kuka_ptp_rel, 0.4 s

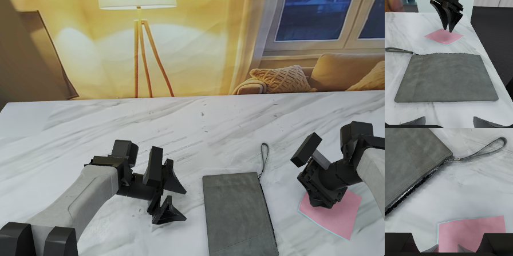R joints -15 128 113 -61 -21 -62, 464 -323 67, 32 29 -90, 75 -66 5, 29. L joints -7 133 106 -48 67 72, 460 27 63, -1 -92 -38, -100 0 2, 74. Camera 102 -7 696, 71 0 -70, -2 -100 -2

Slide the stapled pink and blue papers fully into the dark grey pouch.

R: PTP_REL {A1 -1.27, A2 -2.35, A3 -5.34, A4 2.29, A5 -0.54, A6 -1.74}
R: GRIP(29.7)
